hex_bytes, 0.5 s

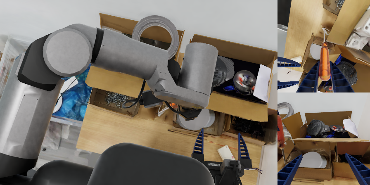R 235 1000 72, 9 26 96, 99 5 -11, 102. L 122 940 165, 2 100 1, -21 -1 98, 23. Camera 1146, 0 98 20, 100 0 0

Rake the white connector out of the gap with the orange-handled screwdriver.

80080080080080080000082B7AA7FC7E97F2827FFF
